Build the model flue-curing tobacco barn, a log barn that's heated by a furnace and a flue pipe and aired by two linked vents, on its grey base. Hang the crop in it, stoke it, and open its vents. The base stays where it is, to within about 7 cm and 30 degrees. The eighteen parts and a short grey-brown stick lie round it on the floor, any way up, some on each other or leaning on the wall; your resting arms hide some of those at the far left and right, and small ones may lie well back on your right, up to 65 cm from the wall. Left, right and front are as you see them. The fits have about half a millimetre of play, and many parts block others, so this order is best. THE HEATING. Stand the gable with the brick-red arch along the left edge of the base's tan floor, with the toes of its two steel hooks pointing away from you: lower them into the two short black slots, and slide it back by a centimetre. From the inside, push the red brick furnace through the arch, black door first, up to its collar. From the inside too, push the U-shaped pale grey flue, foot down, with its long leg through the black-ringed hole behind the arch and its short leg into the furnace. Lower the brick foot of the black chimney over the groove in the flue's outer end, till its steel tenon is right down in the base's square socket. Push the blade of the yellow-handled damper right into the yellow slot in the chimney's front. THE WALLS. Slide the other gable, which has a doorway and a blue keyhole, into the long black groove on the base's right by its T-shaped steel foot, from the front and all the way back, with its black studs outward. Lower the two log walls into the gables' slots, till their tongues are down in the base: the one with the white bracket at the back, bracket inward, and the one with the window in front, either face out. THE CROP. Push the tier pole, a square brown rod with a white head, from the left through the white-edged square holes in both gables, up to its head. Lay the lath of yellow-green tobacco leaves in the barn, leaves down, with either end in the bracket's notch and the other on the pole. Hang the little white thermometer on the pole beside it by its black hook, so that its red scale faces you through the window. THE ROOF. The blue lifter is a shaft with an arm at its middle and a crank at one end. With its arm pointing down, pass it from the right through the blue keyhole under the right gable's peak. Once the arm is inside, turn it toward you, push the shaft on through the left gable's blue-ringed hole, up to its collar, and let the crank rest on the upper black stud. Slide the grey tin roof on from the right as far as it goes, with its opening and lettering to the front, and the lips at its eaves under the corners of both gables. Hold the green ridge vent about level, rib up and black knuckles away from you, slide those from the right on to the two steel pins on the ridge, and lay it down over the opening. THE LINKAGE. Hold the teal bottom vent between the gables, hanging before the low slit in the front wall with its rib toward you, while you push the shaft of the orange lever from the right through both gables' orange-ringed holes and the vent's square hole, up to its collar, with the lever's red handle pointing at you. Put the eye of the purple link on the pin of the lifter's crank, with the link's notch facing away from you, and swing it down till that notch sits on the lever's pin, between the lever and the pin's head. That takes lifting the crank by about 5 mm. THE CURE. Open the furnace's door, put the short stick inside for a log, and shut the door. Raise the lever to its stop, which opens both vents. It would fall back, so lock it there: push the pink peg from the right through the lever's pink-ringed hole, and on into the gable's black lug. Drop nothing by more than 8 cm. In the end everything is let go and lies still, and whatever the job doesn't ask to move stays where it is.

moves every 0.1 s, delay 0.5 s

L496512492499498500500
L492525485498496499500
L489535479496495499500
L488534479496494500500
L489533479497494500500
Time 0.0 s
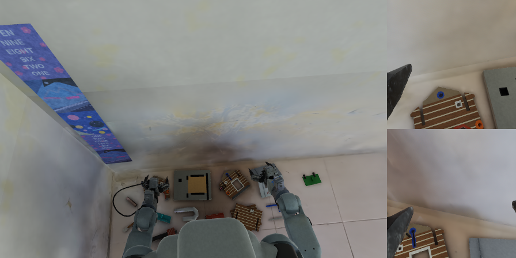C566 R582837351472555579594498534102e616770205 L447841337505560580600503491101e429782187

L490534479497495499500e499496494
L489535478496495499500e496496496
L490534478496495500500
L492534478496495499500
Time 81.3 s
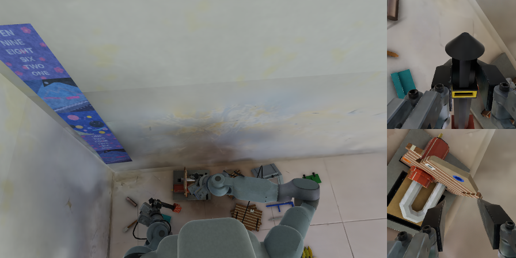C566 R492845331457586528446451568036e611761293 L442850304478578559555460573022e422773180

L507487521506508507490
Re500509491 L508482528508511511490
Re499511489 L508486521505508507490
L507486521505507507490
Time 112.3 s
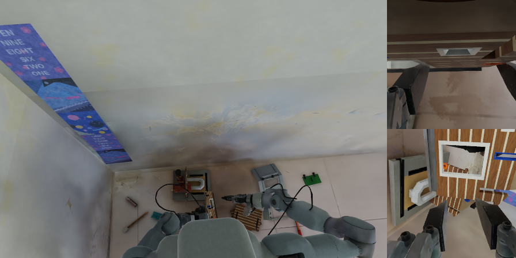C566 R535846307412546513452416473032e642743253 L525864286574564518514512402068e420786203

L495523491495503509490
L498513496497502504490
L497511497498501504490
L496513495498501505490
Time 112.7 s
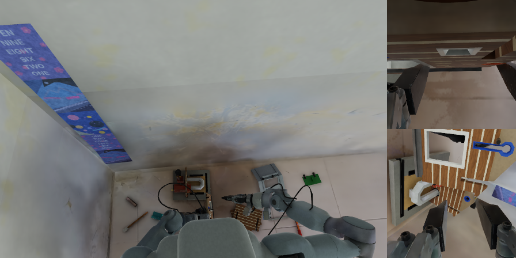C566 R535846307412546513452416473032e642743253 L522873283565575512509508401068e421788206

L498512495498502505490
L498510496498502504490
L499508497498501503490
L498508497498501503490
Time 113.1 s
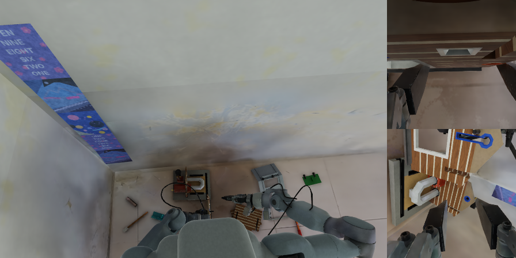C566 R535846307412546513452416473032e642743253 L520880281558581506505504400068e422789210

L498508497499501503490
L498509498499501503490
L499507497
L499504499
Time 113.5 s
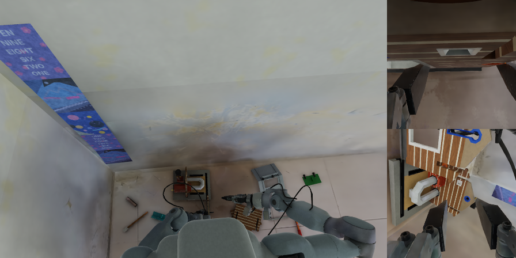C566 R535846307412546513452416473032e642743253 L519884279554584503503501400068e423790212

L499502499
hold
hold
hold
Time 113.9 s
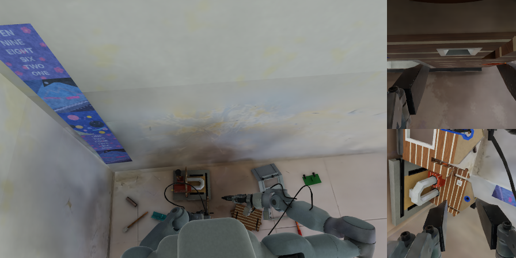C566 R535846307412546513452416473032e642743253 L518886279551586501502500400068e424791213

L500502499500500501490
L500502502
L501500505
L500500508
L500500508
L500500505
L500500505
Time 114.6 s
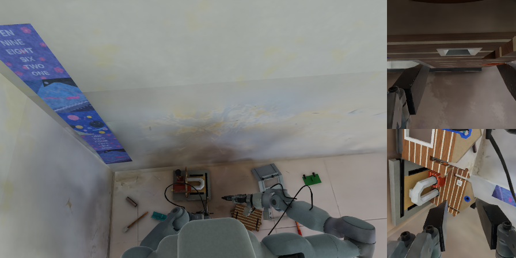C566 R535846307412546513452416473032e642743253 L518887278550586501502500400068e424791214

L500500506
L500500508
L499500508
L499500505
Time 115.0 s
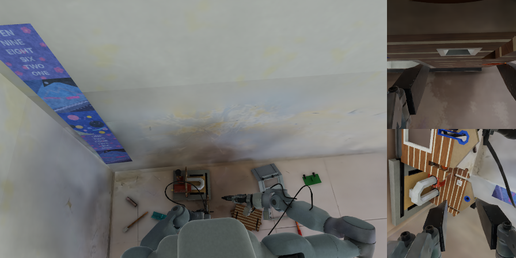C566 R535846307412546513452416473032e642743253 L518887281550586501502500400068e425792215

L500500503e505502499
Le505501498
hold
hold
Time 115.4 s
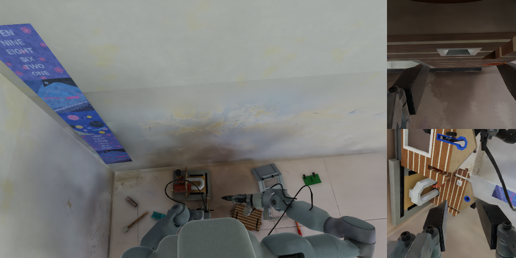C566 R535846307412546513452416473032e642743253 L518887283550586501502500400068e425792216

hold
L499500505
L499500510
L499500513
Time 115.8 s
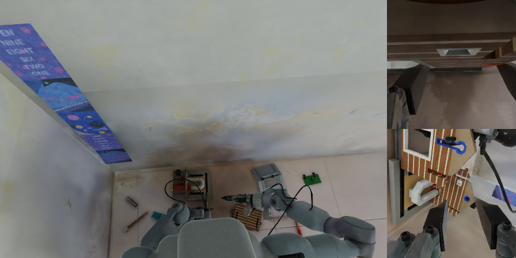C566 R535846307412546513452416473032e642743253 L518887284550586501502500400068e426792217

L499500508
L500500507
L500500508
L499500510
L499500509
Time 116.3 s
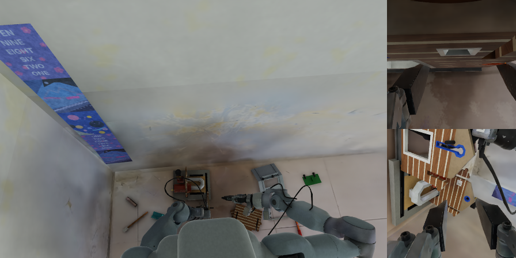C566 R535846307412546513452416473032e642743253 L518887287550586501502500400068e427793218

L499500509
L499500506
L499500503
hold
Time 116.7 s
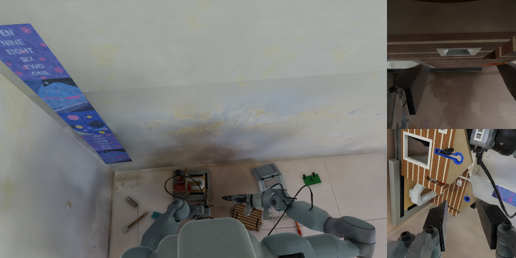C566 R535846307412546513452416473032e642743253 L518887289550586501502500400068e427793220

hold
L500500508
L499500516
L499500519
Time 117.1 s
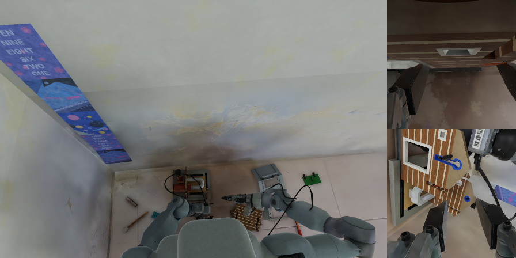C566 R535846307412546513452416473032e642743253 L518887291550586501502500400068e428794222

L499500516
L499500512
L499500507
L499500506
L500500507
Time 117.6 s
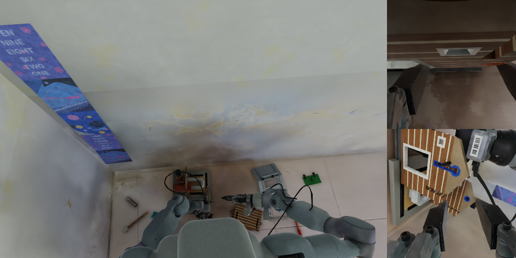C566 R535846307412546513452416473032e642743253 L518887295550586501502500400068e429794225

L500500509
L499500509e496499510
L499500508e495499511
L499501505
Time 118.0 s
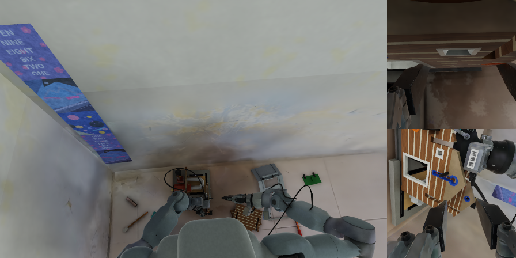C566 R535846307412546513452416473032e642743253 L518887299550586500502499400068e429795228

hold
hold
hold
L499500507
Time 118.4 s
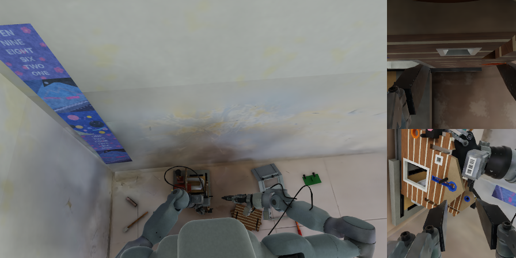C566 R535846307412546513452416473032e642743253 L518887302551586501502499400068e429795230

L499500513
L499500515
L499500509
L500500507
L500500507
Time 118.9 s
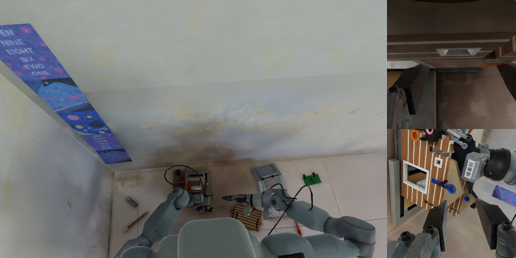C566 R535846307412546513452416473032e642743253 L518887303551586501502500400068e429795232

L499500509
L499500508e496498510
L499500509e496498511
L499501508
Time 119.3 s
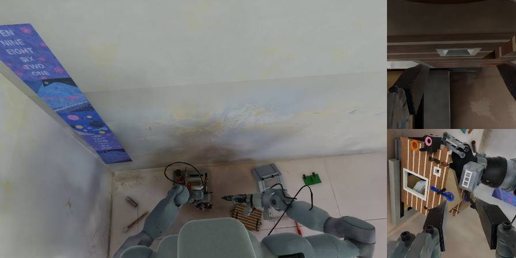C566 R535846307412546513452416473032e642743253 L518887307550586501502500400068e430795236

L500501505
L500500501
hold
hold
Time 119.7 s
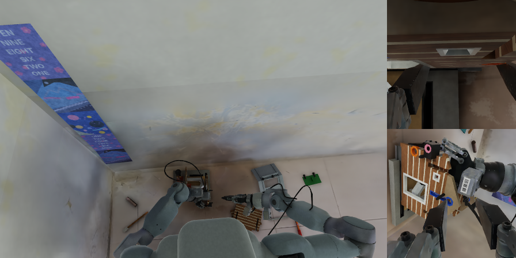C566 R535846307412546513452416473032e642743253 L518887310551586501502499400068e430795238

L499500508
L499500516
L499501515
L499501513
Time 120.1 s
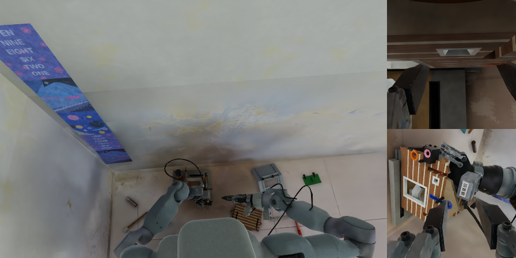C566 R535846307412546513452416473032e642743253 L518887311551586501502500400068e430795241

L499500511
L499500513
L499500510e497497512
L499500507e495497510
L499501506
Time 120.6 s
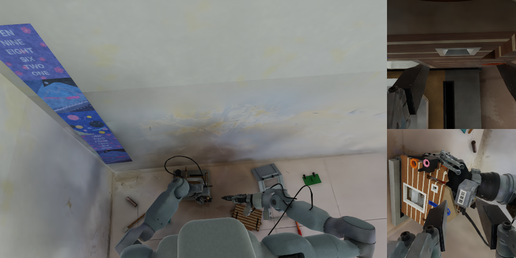C566 R535846307412546513452416473032e642743253 L518887316551586500502499400068e431794244

L499501507
L499500508
L499501507
L499501504
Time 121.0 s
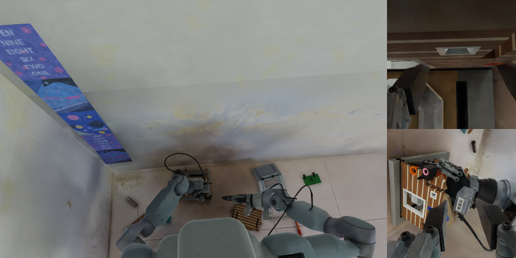C566 R535846307412546513452416473032e642743253 L517887320551586501502500400068e431794248

L499500503
L499500503
L499501503
L499501503
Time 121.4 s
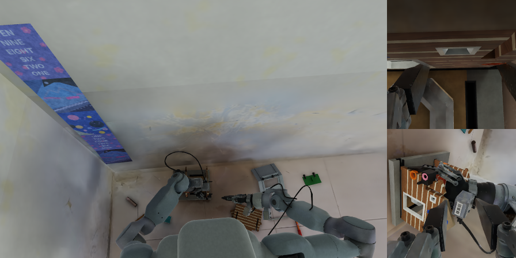C566 R535846307412546513452416473032e642743253 L517887322551586501502500400068e431793250

L499500503
L499500503
L499500503
L499501503
L499501503
L499500503
L499500503
L499500503
L499500503501499501514
L499501503501499501513
L499501502501500500511
L500500499
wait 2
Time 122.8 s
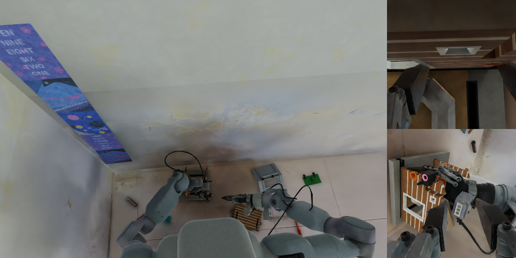C566 R535846307412546513452416473032e642743253 L517887322550586500502499400069e432793250

hold
hold
hold
hold
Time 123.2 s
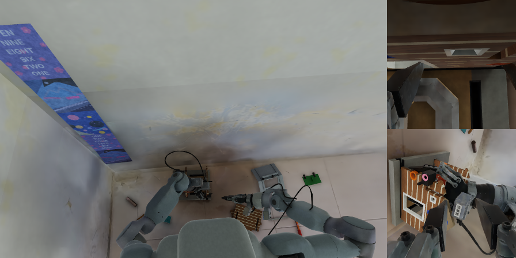C566 R535846307412546513452416473032e642742253 L517887323550586501502500400080e431793250

hold
R506509496497503493485 L495491499
R511519493494506486485 L490482498
R511520489492507484490 L488477499
R509519488492507484500 L490477498500501499500
R509519488493506484500 L495486498
R509518488493506484500 L499495500
R509519488492507484500 L502499499
R508519488492507484500 L501500499
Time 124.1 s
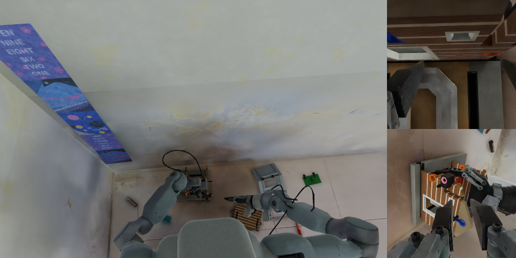C566 R540853306423561516437424483019e643740252 L513882323550587501502500400080e428792249

R508519489493506484500 L501500499
R508519491493506484500 L501500499
R509519491493507484500
R509519491493507485500
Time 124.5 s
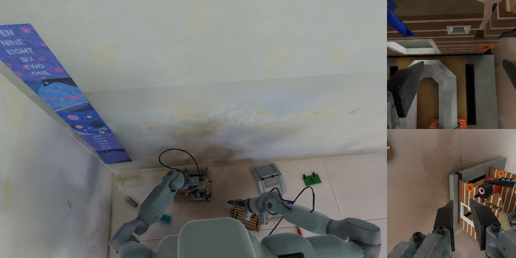C566 R546862302443581515418442499019e643740252 L512878323551586501501500400080e425792248

R504511494496504492500
R504511496497503492500
R510514495496504489500
R504513494495504491500
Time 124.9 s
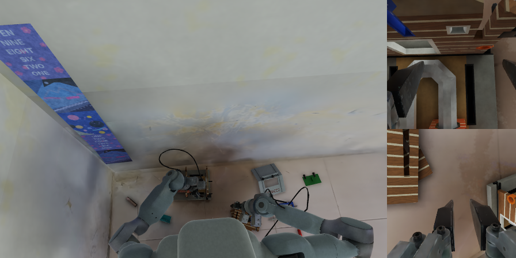C566 R551871298466594510407465513019e640746253 L512878322551586500501500400080e425792248

R504508497497503494500
R504507499498502495500
R505508497498502494500
R504508497498502495500e492513499
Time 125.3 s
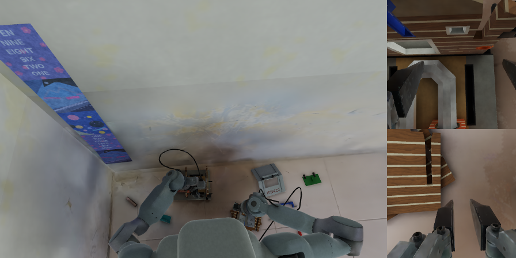C566 R554876295481598506404480521019e637753255 L512878322551586500501500400080e425792248

R503507497498502495500
R505507498498503495500
R503506498498502495500
R504506499498502496500
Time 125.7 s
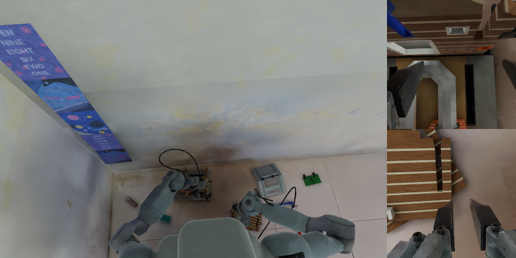C566 R556879294490599502404490526019e633759256 L512878322551586500501500400080e425792248

R501503500
R502501500
hold
hold
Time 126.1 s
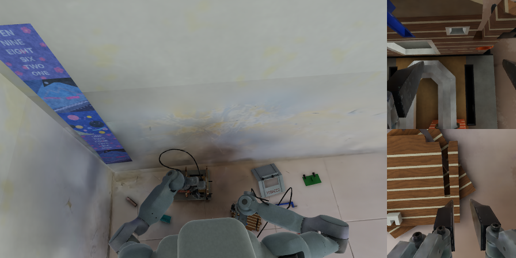C566 R558882292497600499404498529019e630763256 L512878322551586500501500400080e425792248

R501509500
R501516500
R501515499
R501512498
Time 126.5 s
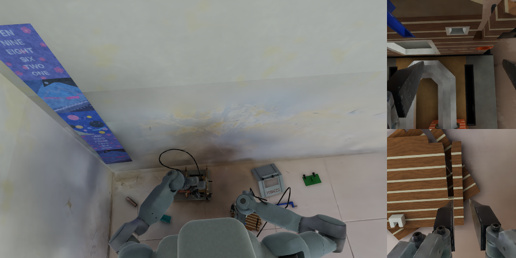C566 R558883292498600498404499530019e629764257 L512878322551586500501500400080e425792248

R500511498
R500511498
R501507498
R501506498
R500507498
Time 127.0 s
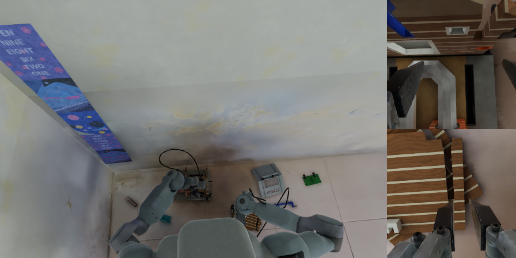C566 R558888293498600499405499530019e628766257 L512878322551586500501500400080e425792248

R499509498
R499509498
R500505498500499500481
R501502498500499500481
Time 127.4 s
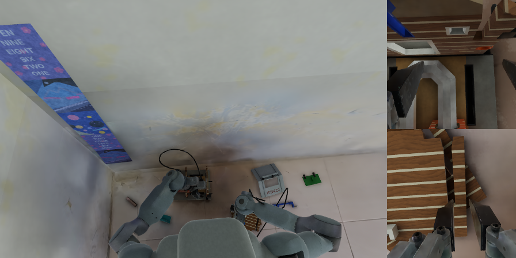C566 R559890293498600499405499530019e626767257 L512878322551586500501500400080e425792248

R500501498499500500488
R500501498499500500488
R500501498500500500488
R500501498
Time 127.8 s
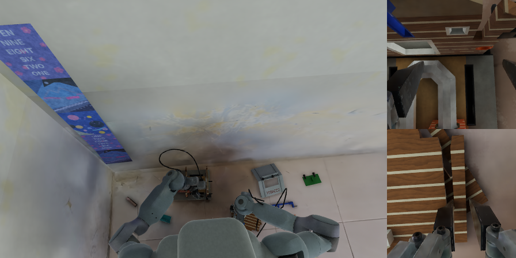C566 R558893293498600499405499530013e626768257 L512878322551586500501500400080e425792248

hold
hold
hold
hold
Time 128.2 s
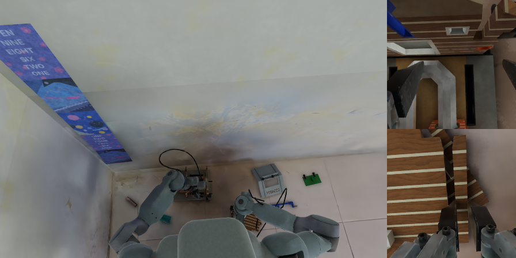C566 R558893293498600499405499530013e626768257 L512878322551586500501500400080e425792248

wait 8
R500488499 L497490507505506500460
R500475499 L493480515510512499460
R495464505503494502490 L489475523512514499460
R489461511505488505490 L488475523512514499472
R487468512507484507490 L489476521513514499484
R486476511507483508490 L489476521513514499493
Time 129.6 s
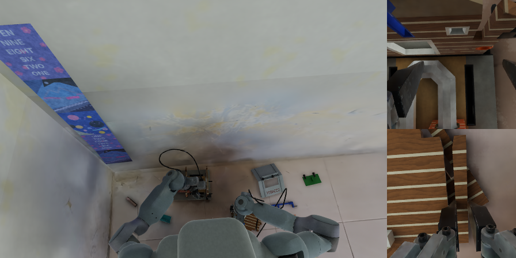C566 R559892292499600498404499530013e627767257 L512877322551586500498502400070e424791249

R487480507506484507490 L491476521512514499500
R487481510507484507490 L491476521512514499500
R487481509507483507490 L493477518513514499500
R488481509507483507490 L495478516513514499500
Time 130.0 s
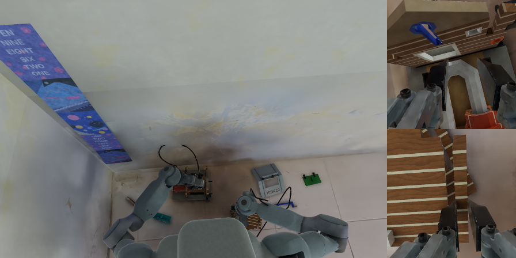C566 R556879294493600503401492515013e632760257 L508867330554584504477519405025e418787253

R488481509507484507490 L499477513512514498500
R489481509507484506490 L501477512512514498500
R488481509507483506490 L503479510513514499500
R487481510507483507490 L506479508513514499500
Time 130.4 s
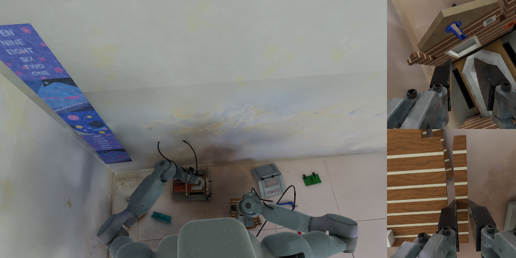C566 R551872297481598509402482489013e636753257 L506858337558582506458536416024e413783257

R488481510507484507490 L509479505512514499500
R490481510507484507490 L510479504512514499500
R489481510507484507490 L512479502513515498500
R490482511507484506490 L513479501513515498500
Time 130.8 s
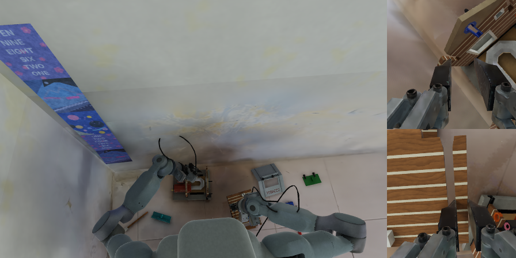C566 R546865300469594512410475464013e639747257 L507849340562578508444551435024e410780260

R490482511507484506490 L513480500512514498500
R490482511507484507490 L514479501512514498500e491484516
R490482511507484507490 L514480501512514499500e489480520
R491482512507484506490 L512481501513515500500
